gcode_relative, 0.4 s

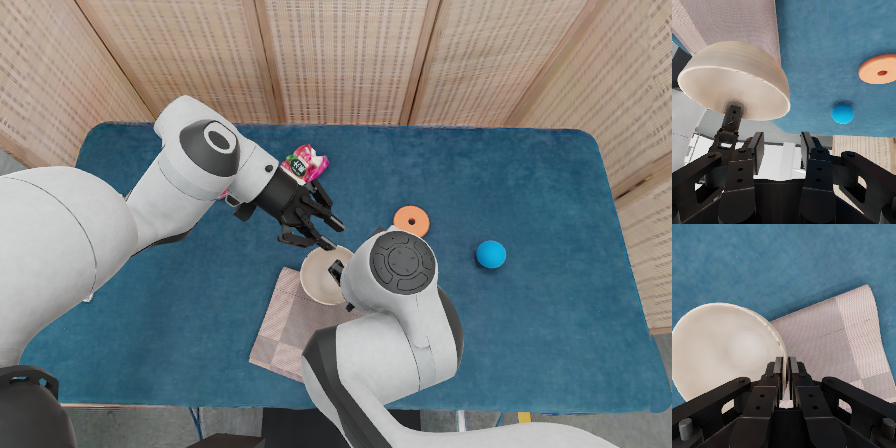R 392 -27 169, 9 12 -99, -59 -80 -15, 5. L 489 24 215, -32 -76 -57, 95 -29 -15, 34. Camera 249 -6 873, 37 3 -93, 8 -100 0

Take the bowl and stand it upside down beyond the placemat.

T1 G91 G1 X0.2 Y0.1 Z0.1 A0.0 B0.0 C0.0 S0.1
T2 G91 G1 X-0.6 Y-2.5 Z-12.6 A-0.4 B0.5 C-0.2 S33.9
